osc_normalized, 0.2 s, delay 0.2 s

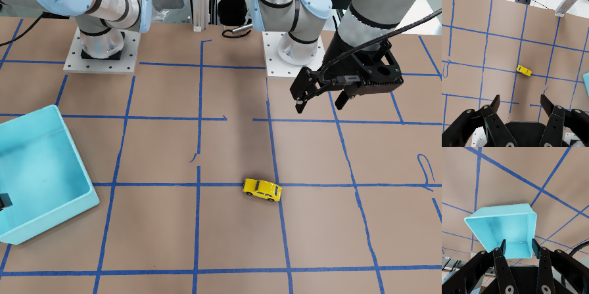R 689 -433 196, -43 -17 -89, 42 -91 -3, 61. L 518 245 336, 8 -5 -100, 16 -99 6, 88. Camera 876 6 801, -49 6 -87, 2 100 6

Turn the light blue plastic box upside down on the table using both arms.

[-0.001, -0.010, -0.052, -0.008, 0.017, 0.015, -0.23, 0.000, 0.000, 0.000, 0.000, 0.000, 0.000, -1.00]
